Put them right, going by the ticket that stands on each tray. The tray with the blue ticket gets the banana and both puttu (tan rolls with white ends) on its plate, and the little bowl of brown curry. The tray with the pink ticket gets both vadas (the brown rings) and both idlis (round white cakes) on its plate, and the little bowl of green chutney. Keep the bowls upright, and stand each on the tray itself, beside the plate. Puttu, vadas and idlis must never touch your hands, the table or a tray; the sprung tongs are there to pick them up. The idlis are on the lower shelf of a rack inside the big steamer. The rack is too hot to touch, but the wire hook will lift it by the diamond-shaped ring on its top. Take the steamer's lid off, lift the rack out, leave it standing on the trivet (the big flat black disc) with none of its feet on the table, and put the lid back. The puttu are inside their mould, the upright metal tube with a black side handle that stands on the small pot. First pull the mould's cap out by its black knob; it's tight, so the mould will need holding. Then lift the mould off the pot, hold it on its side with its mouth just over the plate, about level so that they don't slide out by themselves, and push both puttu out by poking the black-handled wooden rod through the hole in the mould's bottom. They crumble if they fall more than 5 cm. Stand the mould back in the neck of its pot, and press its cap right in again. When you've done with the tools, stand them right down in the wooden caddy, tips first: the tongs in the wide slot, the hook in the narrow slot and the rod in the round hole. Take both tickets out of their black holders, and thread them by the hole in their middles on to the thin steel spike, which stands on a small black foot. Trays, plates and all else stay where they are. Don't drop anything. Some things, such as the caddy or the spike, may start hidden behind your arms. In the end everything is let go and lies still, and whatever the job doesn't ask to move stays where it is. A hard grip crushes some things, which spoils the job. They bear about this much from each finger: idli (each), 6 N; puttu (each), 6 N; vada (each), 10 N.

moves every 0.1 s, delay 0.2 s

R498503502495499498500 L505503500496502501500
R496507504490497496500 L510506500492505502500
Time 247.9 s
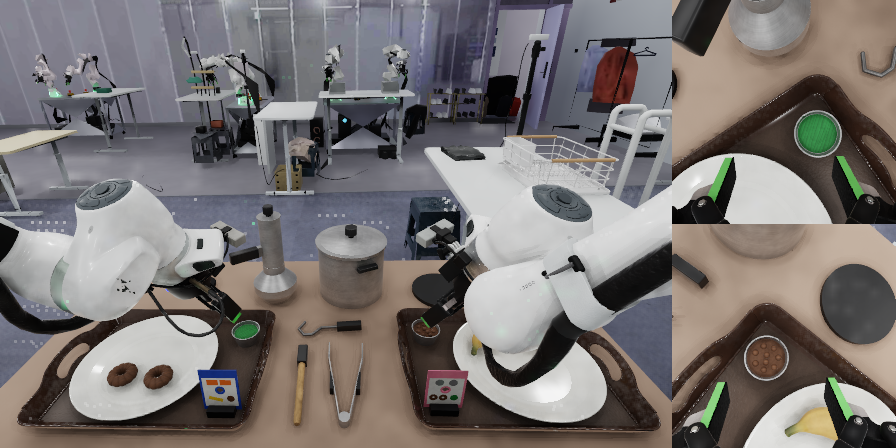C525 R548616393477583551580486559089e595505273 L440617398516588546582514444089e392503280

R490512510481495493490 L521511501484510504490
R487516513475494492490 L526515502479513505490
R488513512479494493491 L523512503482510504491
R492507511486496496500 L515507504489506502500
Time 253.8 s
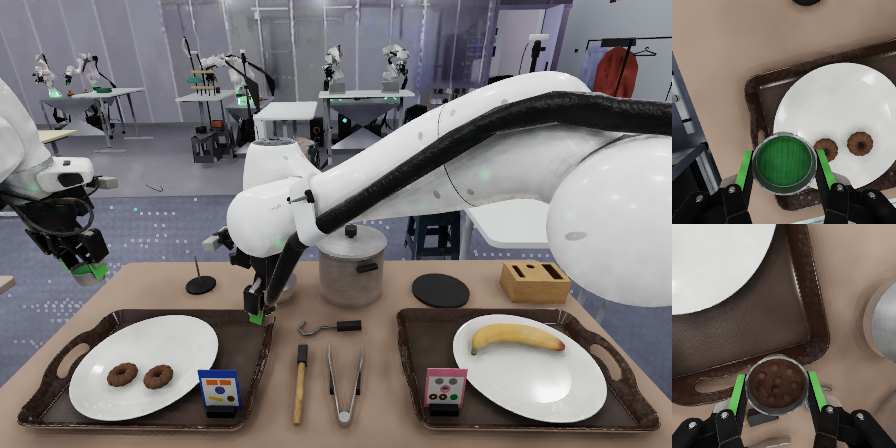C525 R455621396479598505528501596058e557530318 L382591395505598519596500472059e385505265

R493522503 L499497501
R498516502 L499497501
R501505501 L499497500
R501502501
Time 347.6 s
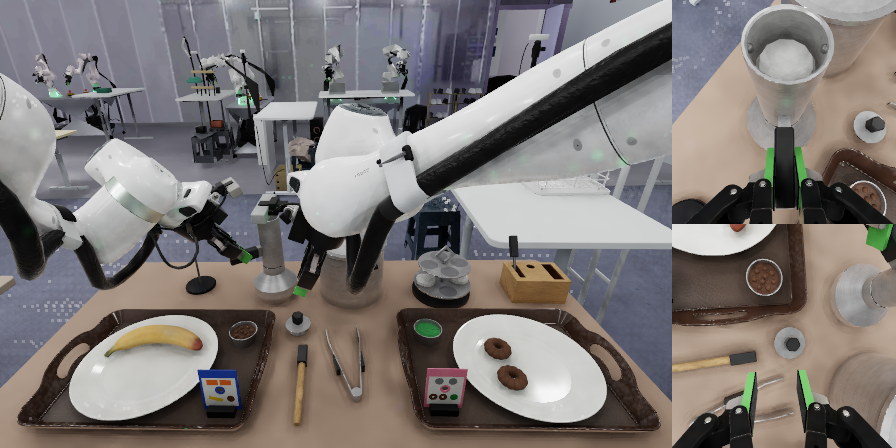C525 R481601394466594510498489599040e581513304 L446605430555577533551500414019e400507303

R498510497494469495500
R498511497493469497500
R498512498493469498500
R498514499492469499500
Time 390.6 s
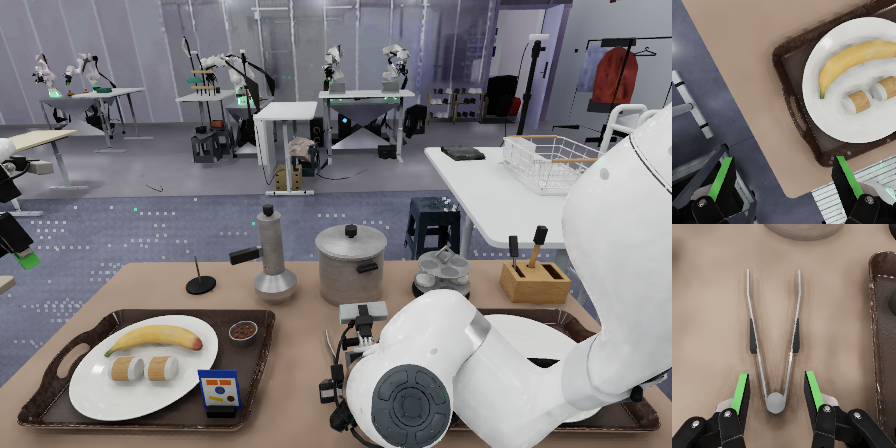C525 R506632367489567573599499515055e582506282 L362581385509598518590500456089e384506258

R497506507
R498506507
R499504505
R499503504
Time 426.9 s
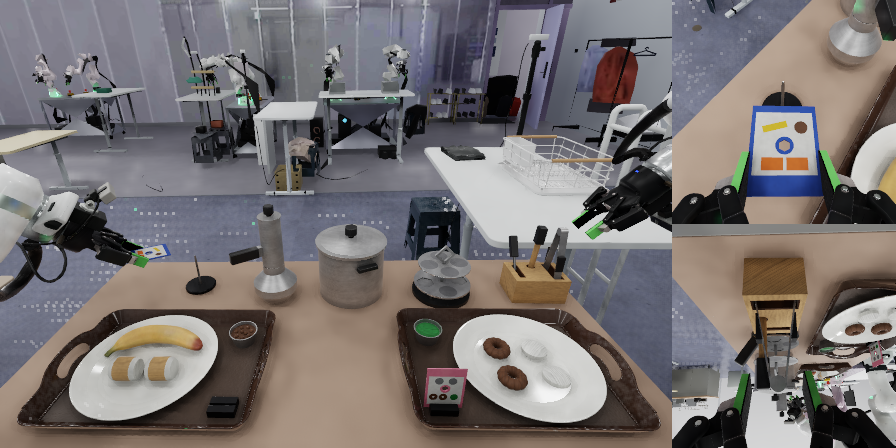C525 R638595435432574503495499400052e626540333 L388606434562567542556500417064e387509309

L523504518
L522504517501499498490
L522505516
L519505514
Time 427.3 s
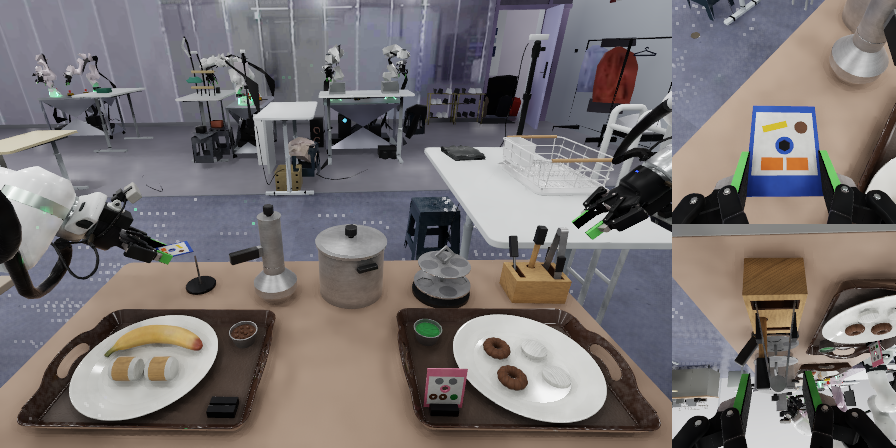C525 R638595435432574503495499400052e626540333 L398608441563565543557499418064e389511314

L514508512
L510507509501500499490
L507506507
L505508505
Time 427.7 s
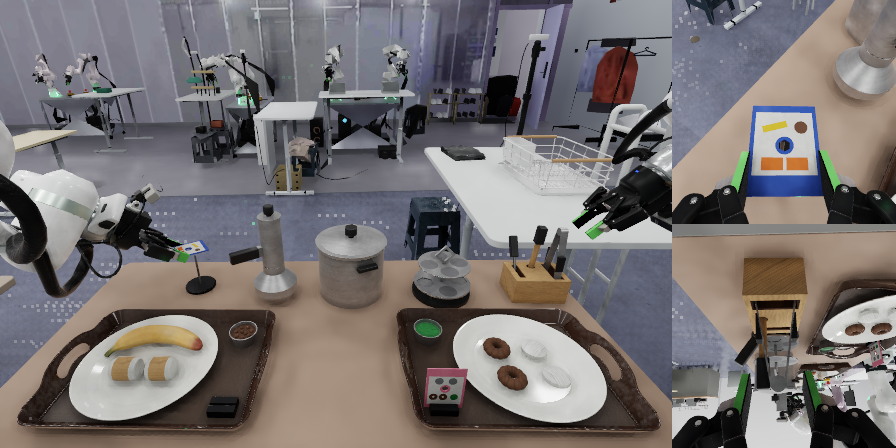C525 R638595435432574503495499400052e626540333 L405611446564564543557499418064e391513318

L501507503
L501507502
L501507501
L501505501
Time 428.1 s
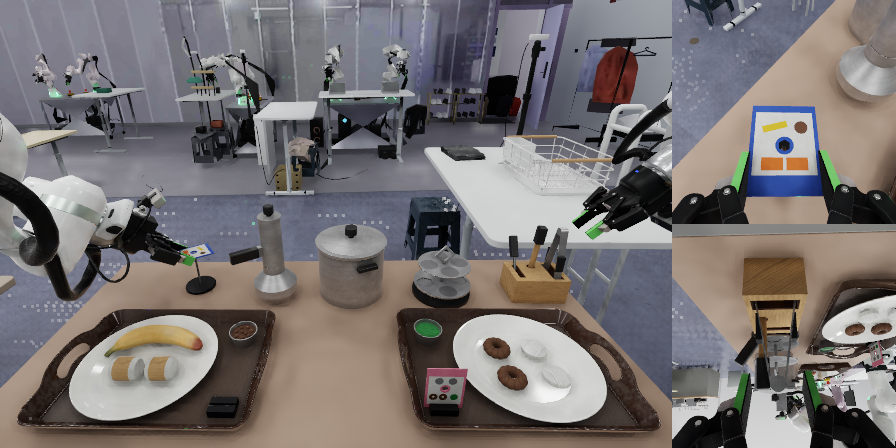C525 R638595435432574503495499400052e626540333 L407615447564564543557499418064e391514320

L500507501
L500507501
L500505501
L500504501
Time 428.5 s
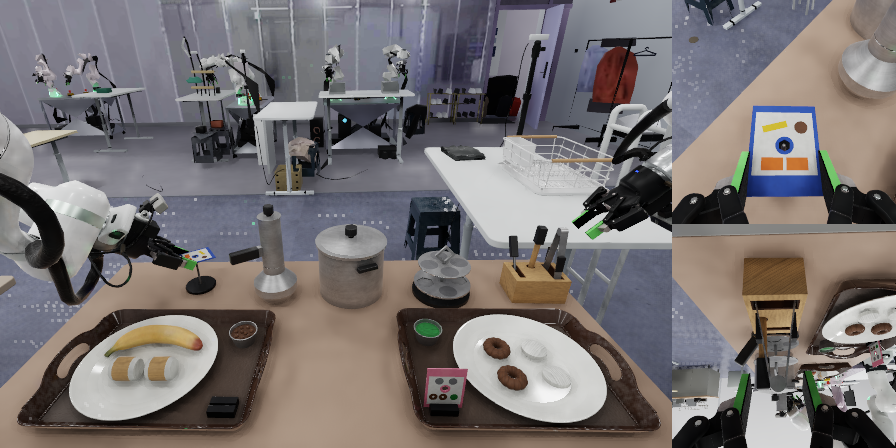C525 R638595435432574503495499400052e626540333 L407617447564564543557499418064e392515321

L500502501
hold
hold
hold
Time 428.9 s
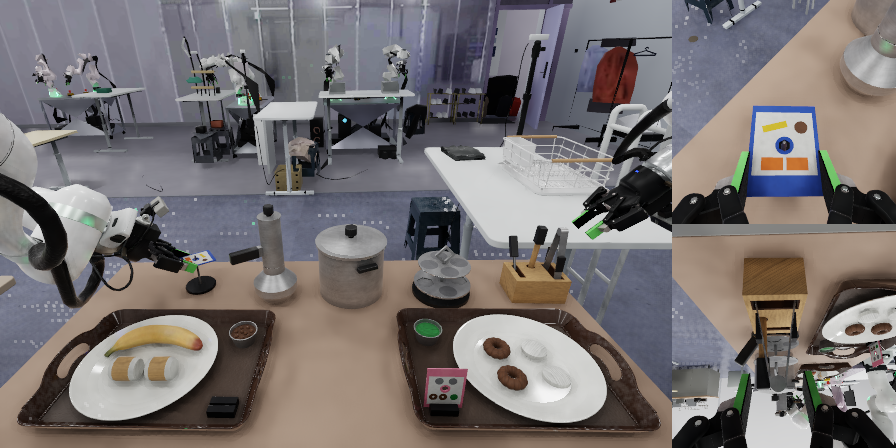C525 R638595435432574503495499400052e626540333 L407619447564564543557499418064e392515322

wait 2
L500505500
L499510500
L499518500
L500520500
L501517501
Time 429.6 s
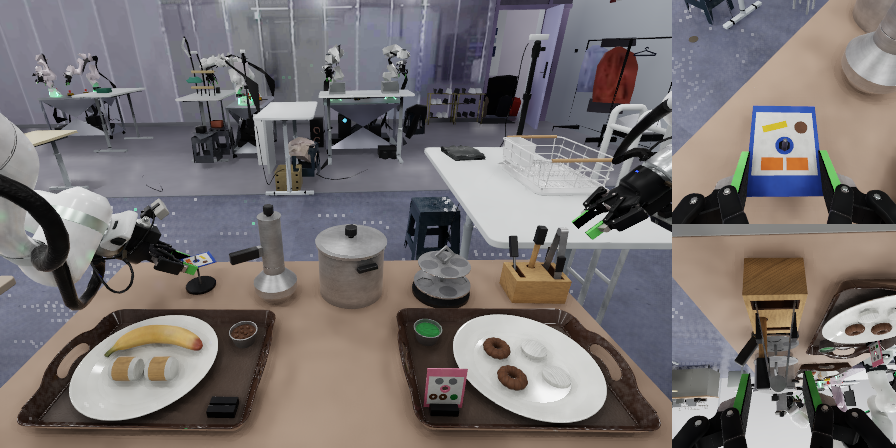C525 R638595435432574503495499400052e626540333 L407622447564563543557499418064e392516324

L500510501
L500507501
L499508501
L500509500
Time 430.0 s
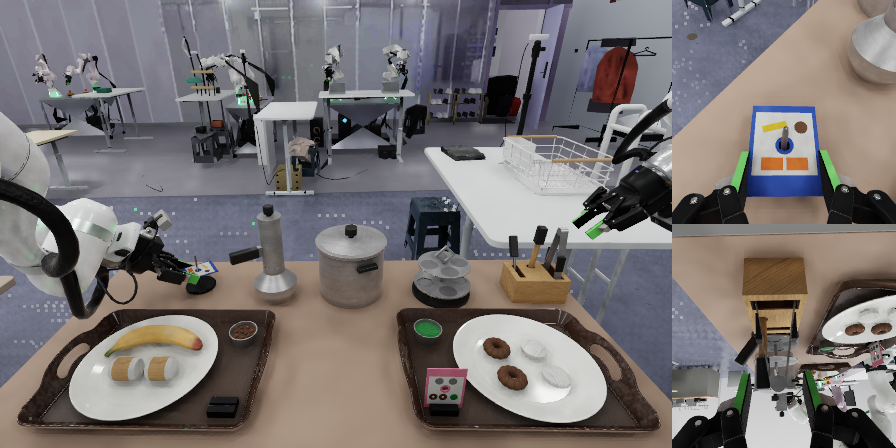C525 R638595435432574503495499400052e626540333 L407627447564563543557499418064e392518327

L500509501
L500507501
L500505501
L500504501
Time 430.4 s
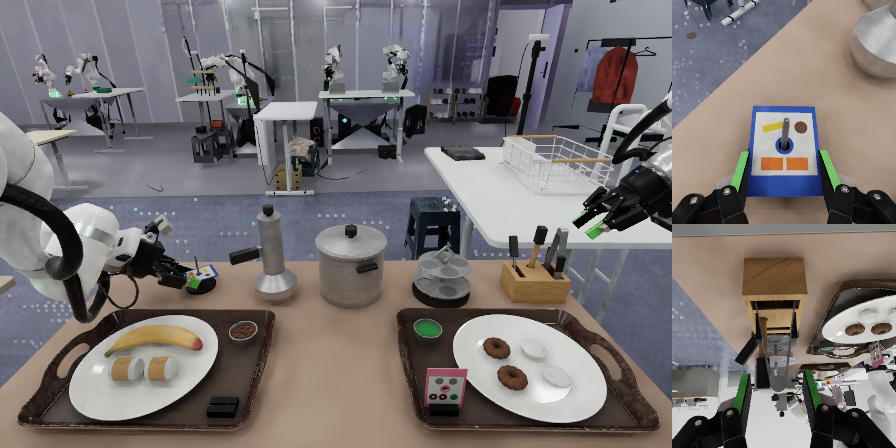C525 R638595435432574503495499400052e626540333 L407631447564563543557499418064e392519328

L500503501
L500504500500500500516
L500503500500500500516
L500501501500500500516
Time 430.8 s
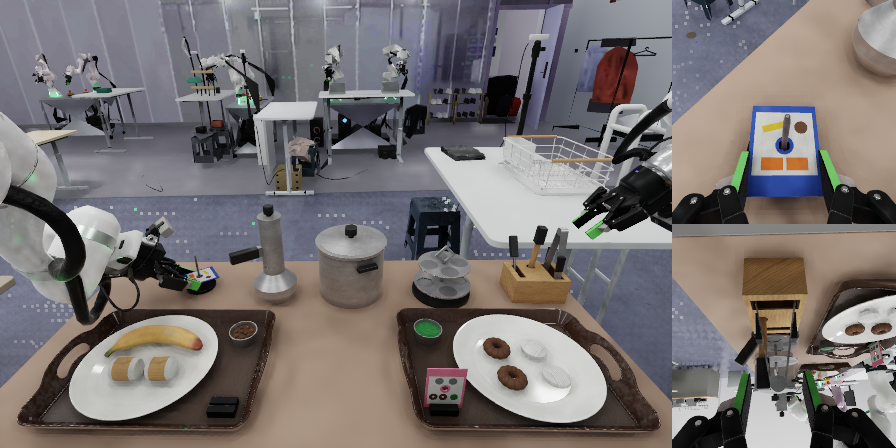C525 R638595435432574503495499400052e626540333 L407632447564563543557499418064e392520329

L500500501500500500509
hold
hold
hold
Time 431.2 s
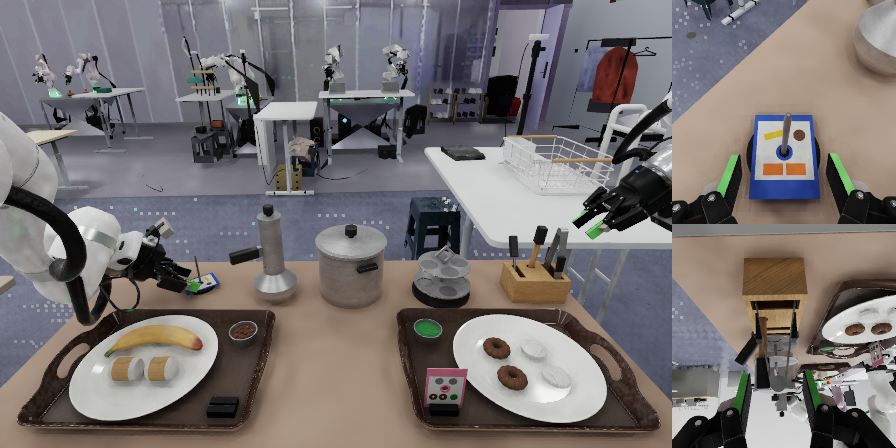C525 R638595435432574503495499400052e626540333 L407632447564563543557499418080e391520328

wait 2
L496497497
L493494495
L485485488
L480478483
L484475475496500500500
L492478470492499501500
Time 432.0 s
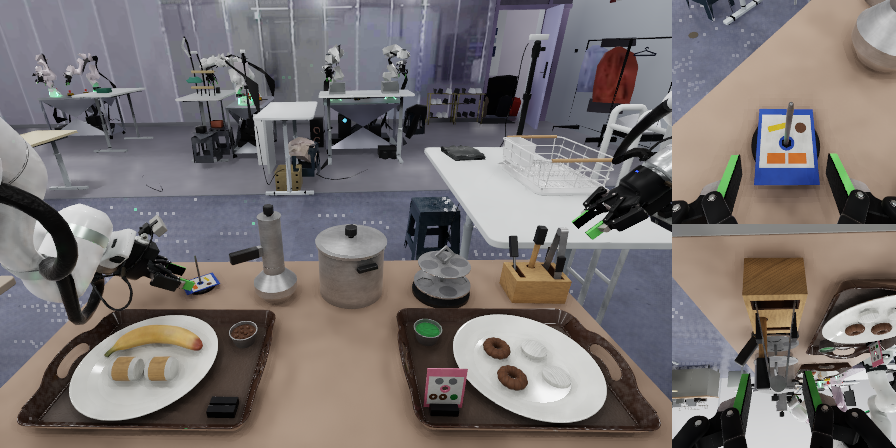C525 R638595435432574503495499400052e626540333 L401627444564563544557500418080e390517324

L513484461484497503500
L526488455479496504500
L539492451476495506500
L541493452474493507500
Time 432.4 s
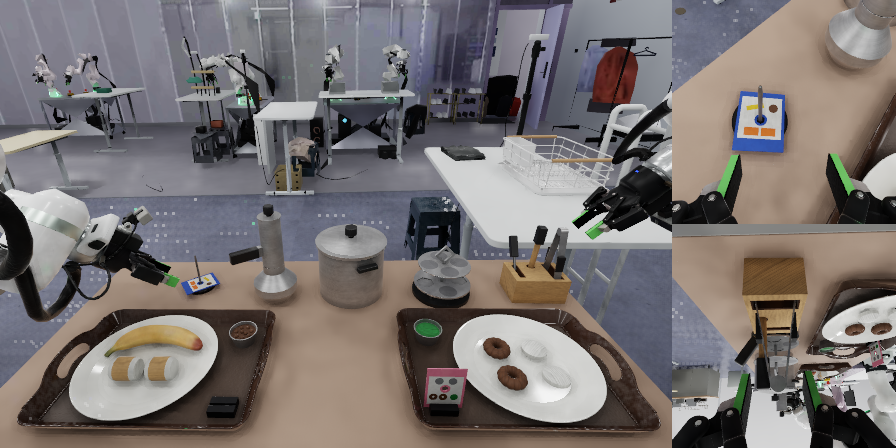C525 R638595435432574503495499400052e626540333 L405620429561573532560484422080e390510312

L545495452474493509500
L546494454475493510500
L547495455475492511500
L547495457475491511500
